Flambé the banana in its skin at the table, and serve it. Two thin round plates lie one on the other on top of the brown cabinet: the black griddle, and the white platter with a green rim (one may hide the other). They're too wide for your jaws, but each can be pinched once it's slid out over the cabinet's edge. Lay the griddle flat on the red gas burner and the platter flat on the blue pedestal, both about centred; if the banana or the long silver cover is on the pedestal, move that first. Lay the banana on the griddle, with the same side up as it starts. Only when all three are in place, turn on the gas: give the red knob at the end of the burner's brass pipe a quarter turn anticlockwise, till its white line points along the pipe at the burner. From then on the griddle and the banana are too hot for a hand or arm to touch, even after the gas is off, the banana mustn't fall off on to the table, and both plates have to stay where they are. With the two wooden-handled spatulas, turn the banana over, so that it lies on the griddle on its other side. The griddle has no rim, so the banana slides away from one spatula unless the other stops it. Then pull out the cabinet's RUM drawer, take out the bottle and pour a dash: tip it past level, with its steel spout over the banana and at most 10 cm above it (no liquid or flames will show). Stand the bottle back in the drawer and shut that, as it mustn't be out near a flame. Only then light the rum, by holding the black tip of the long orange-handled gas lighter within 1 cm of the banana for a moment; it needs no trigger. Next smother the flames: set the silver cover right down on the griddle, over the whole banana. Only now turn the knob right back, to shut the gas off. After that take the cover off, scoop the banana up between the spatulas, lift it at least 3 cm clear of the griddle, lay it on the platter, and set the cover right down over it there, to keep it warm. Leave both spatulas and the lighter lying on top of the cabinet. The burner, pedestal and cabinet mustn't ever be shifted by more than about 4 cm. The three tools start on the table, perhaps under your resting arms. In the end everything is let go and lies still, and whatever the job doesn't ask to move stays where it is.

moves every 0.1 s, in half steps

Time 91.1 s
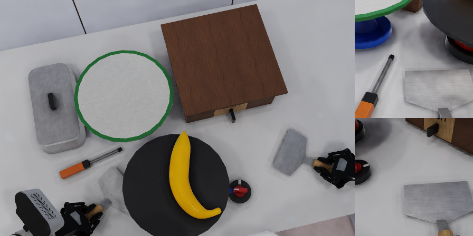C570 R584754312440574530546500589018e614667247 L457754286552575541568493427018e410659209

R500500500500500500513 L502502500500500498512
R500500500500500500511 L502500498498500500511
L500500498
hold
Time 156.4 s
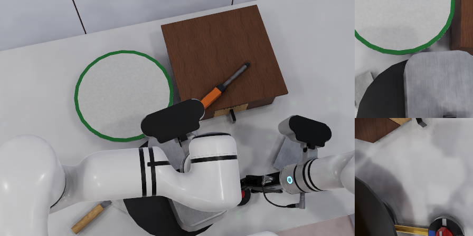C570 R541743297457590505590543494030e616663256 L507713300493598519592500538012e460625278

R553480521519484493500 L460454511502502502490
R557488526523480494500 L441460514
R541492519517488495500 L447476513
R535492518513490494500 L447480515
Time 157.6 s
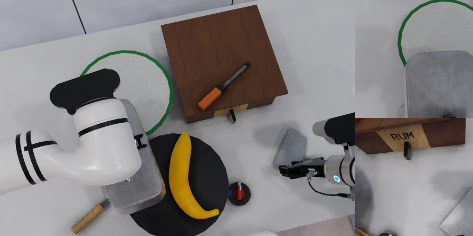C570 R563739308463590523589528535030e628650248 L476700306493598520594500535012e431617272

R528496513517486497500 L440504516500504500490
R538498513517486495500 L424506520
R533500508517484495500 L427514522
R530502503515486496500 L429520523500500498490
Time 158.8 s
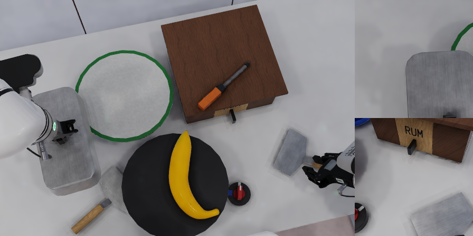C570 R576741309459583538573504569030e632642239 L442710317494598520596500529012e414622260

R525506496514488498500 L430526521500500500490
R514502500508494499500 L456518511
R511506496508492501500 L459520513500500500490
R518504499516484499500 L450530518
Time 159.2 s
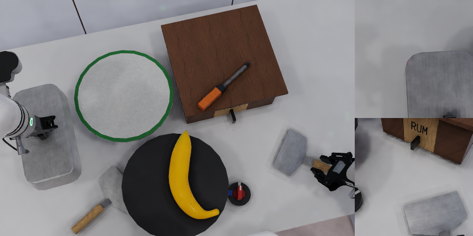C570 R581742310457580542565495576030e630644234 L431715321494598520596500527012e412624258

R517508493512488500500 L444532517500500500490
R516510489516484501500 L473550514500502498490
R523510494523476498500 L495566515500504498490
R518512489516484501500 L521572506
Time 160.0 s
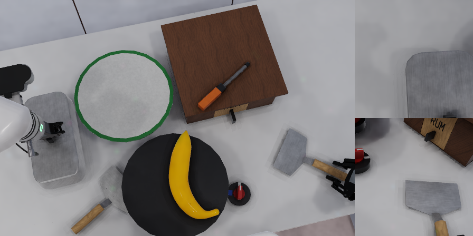C570 R589746307451573547546476586030e623654226 L432734324496598520597499524012e418636260

R499496504504496501500 L514530502
R503498505 L516530499
R501498504504498501500 L514524500
R499496504 L508518499500502500490
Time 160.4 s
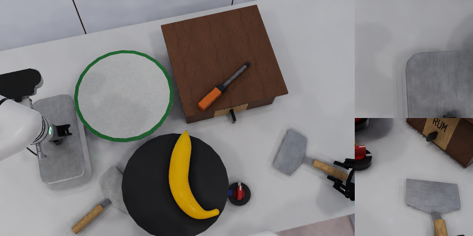C570 R590746307450573547544474586030e622655227 L434739325496598520597500523012e420639261

R497496504 L506516499
R499496504 L502514498
R499498504 L500514498
R497498504 L500514500
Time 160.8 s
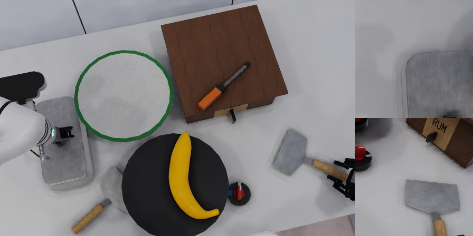C570 R590746307450572547544474586030e622655227 L435742325496598520597500523012e421640261

L502512500
L502510500
L500508500
L498506500
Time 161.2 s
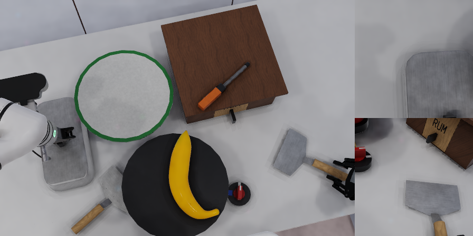C570 R589746307450572547544474586030e622655227 L435743325496598520597500523012e422641261

hold
hold
hold
Le502528486
Le512554476
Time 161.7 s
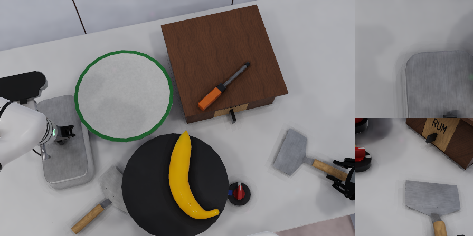C570 R589746307450572547544474586030e622655227 L435743326496598521597499523012e423644260

L499508492e523564473
L500508488e533566475
L497510483e542568477
L495518471492500501490e555568477
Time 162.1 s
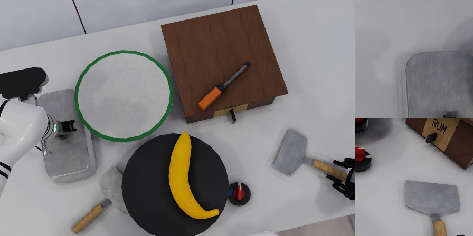C570 R589746307450572547544474586030e622655227 L436742328497597523598498522012e428654257

L491520468492498501490e552558480
L489516472493498503490
L488510478494496501490
L490506486e528526492
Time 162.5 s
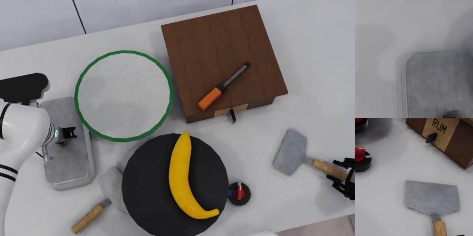C570 R589746307450572547544474586030e622655227 L436744325496598520597500522012e431658256

L492500497e525522494
L499504494
L497502495
L496500497
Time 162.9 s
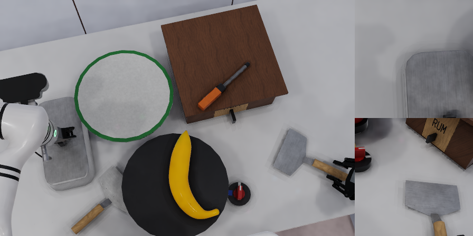C570 R589746307450572547544474586030e622655227 L435744325496598520597499523012e434660255

L496500497
hold
hold
hold
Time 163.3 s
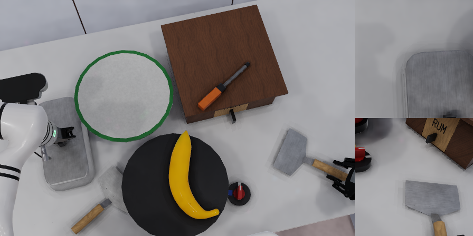C570 R589746307450572547544474586030e622655227 L435744325496598520597499523012e434660255

hold
L498500498500500500519
L500500498500500500519
L500500502502500500516
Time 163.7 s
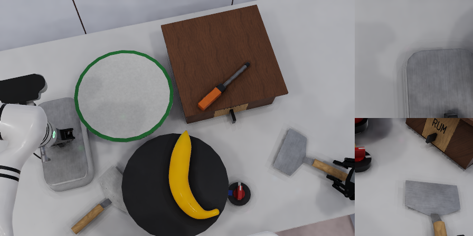C570 R589746307450572547544474586030e622655227 L435744324496598520597499523028e434660255

L501498504
hold
hold
hold
R497504504 L500494500
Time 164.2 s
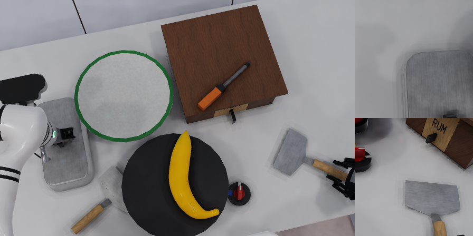C570 R589746308450572547544474586030e622655227 L435744325496598520597499523030e434661254

R493510507 L500486498
R488518510 L501472492502504502500
R484524511 L500462486502506502500
R481526515 L509464471506512501500
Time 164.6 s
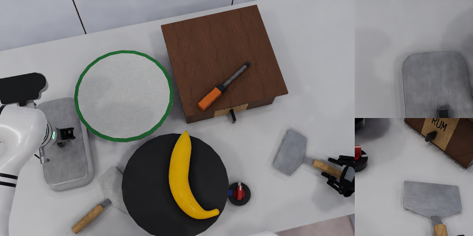C570 R587749310450572548545474586030e621658229 L437737323496597523598500519030e432662251

R479526517 L515468460510518502500
R482522513 L521486445512526502500
R487516508 L522496441514530502500
R493510503 L518508440514530502500
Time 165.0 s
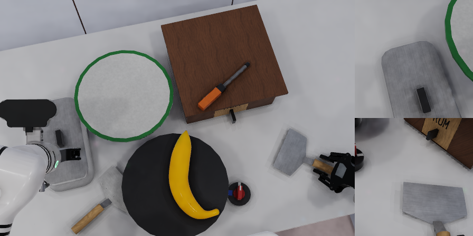C570 R584752313450572548545474586030e619661232 L442734313500595532600500499030e427668237

R498506500 L513512445514530502500
L509516447514530502500
L509520449516530503500
L509522449516530503500
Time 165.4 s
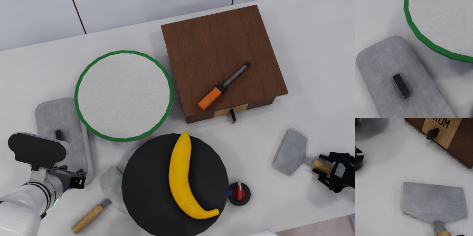C570 R584753313450572548545474586030e619661232 L446737304507590542597504475030e424671219

L509520449514530500500
L506518450514530500500
L506518450516530503500
L509520449516530503500
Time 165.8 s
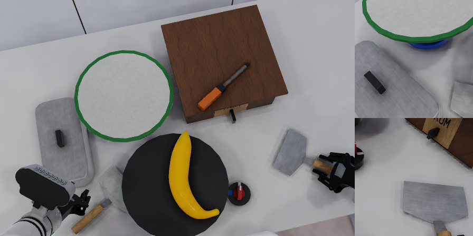C570 R584753313450572548544474586030e619661232 L449740295517585550588510453030e422668202

L509520449514530502500
L499512467508514501500
L496510473506512501500
L506508475510520502500
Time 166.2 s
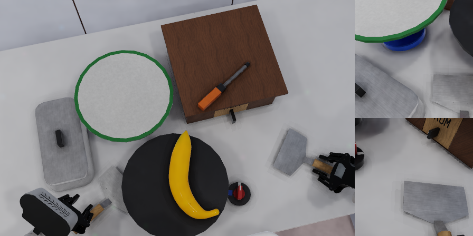C570 R584753312450572548544474586030e619661232 L451743288525581553579515440030e419663193

L501512468508518501500
L497506481504508501500
L496506485504508501500
L502506486506510501500
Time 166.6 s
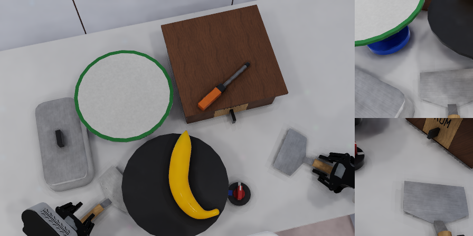C570 R584753312450572548544474586030e619661232 L452744284529579554573518434030e416659190

L499506484504508501500
L500504486504508501500
L500504488502508500500
L497502491
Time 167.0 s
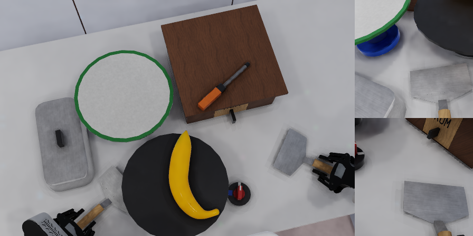C570 R584753312450572548544474586030e619661232 L453745281532578554569520431030e414656190

L499500496504504501500
L501502492504508501500
L499504492
L494500501
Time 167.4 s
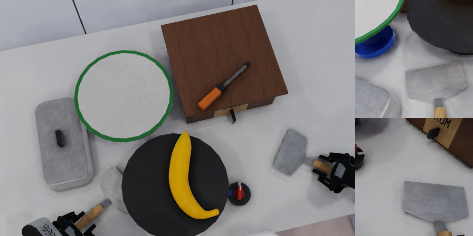C570 R584753312450572548544474586030e619661232 L453746280534577554567521428030e412654190

L497498504
hold
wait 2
L501504504
L505510509
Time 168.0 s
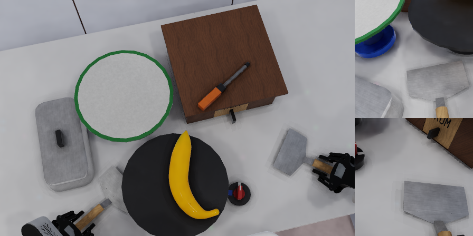C570 R584753312450572548544474586030e619661232 L453746280534577554567521428030e412655191

L511518516
L513520518
L512514514
L510512514
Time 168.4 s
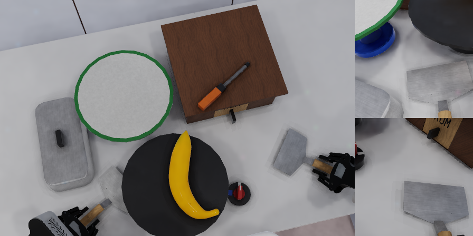C570 R584753312450572548544474586030e619661232 L454750283534577554567521428030e413658194

L510512512
L510510512
L508510512
L505506509
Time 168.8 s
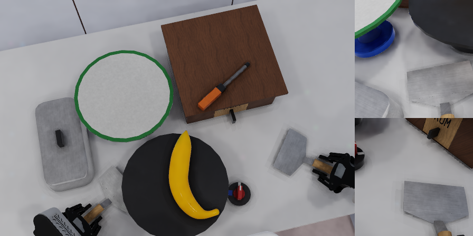C570 R584753312450572548544474586030e619661232 L455752285534577554567521428030e414660196

L507506507
L507508507
L507508507
L505502507
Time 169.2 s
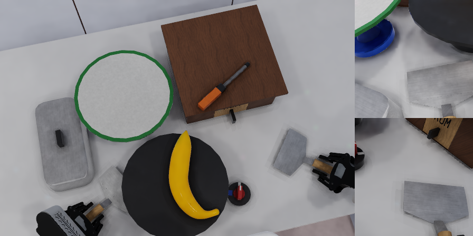C570 R584753312450572548544474586030e619661232 L456754286534577554567521428030e415661197

L506500503
hold
hold
hold
hold
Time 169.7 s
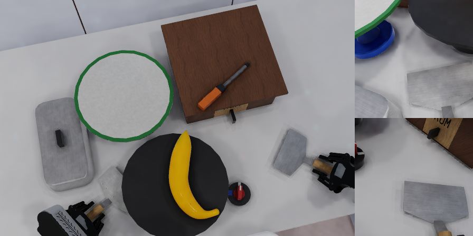C570 R584753312450572548544474586030e619661232 L456754286534577554567521428030e415661197

R500500500500498500470 L500500500502500500470
R500500500500498500470 L500500500502500500470
R500498502500500500482 L500500498500498500482
R500498500500500500482 L500500498500498500482
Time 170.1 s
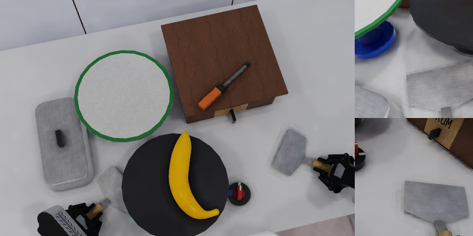C570 R584753312449572547544474586018e619661232 L456753286533577555567521429018e416662197

R502498500500500500482 L500500498500500500482
hold
R502494500 L498494500
R500486500 L498488502
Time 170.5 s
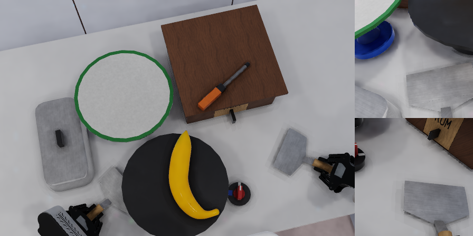C570 R584752313449572547544475586018e620660232 L457753286534577554567521429018e415661196

R488466498501496496490 L490474488
R479454494499490492490 L482464475500502502490
R467448492500484488490 L468466458
R463450492501482484490 L462470451500502502490
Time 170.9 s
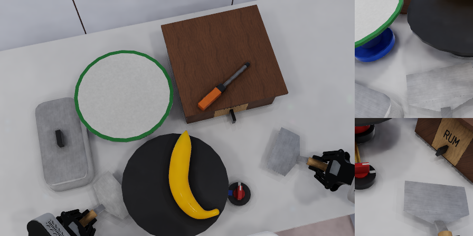C570 R577743311449575542537474589018e625653232 L454746281534577554565522428018e412655191

R464454494501482484490 L462478449
R454446496502476478490 L462464449497502506490
R436432495500470474490 L460446447497506508490
R427422498505464472490 L468426460494512511490
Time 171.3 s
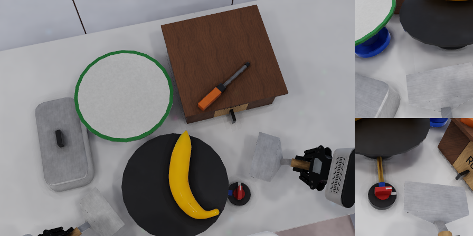C570 R564732308454582533520474594018e631642243 L447737271534579551562522425018e406641187

R432426497505462472490 L478412476492514511490
R426436492500464474490 L498414498495522515490
R421440497502466474490 L511426506491522517490
R423454497502466476490 L532446530493524519490
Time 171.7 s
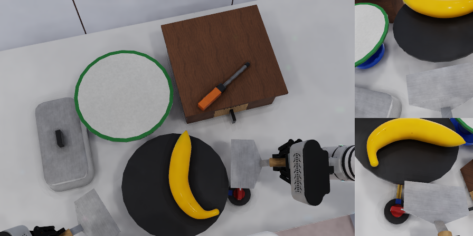C570 R550720306463590522493474596018e629640263 L448722270532585542551522417018e400630191

R424468495501468480490 L544466542494526521490
R443480499500478486490 L538480541500522514490
R452490498501482492490 L543486544500520512490
R460502495499486492490 L549494545494520513490
